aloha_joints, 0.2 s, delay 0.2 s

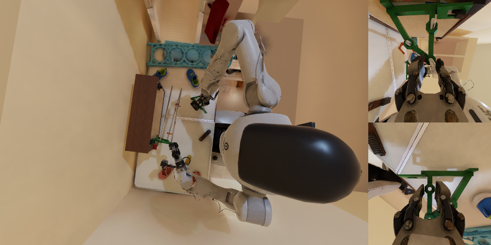R joints 30 -29 -84 -120 -3 2 14, 201 -261 75, 1 36 -93, 67 -69 -26, 27. L joints 92 -72 -79 -99 -18 -2 -49, 386 59 243, 49 -87 -3, 8 1 100, 25. Camera 323 -55 1189, 1 -4 -100, -99 -12 0
[1.600, -1.262, -1.381, -1.727, -0.318, -0.042, -0.851, 0.21, 0.524, -0.509, -1.460, -2.090, -0.060, 0.031, 0.244, 0.22]

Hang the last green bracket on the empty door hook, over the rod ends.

[1.600, -1.262, -1.381, -1.727, -0.318, -0.042, -0.851, 0.10, 0.620, -0.282, -1.613, -1.993, -0.129, -0.223, 0.042, 0.04]
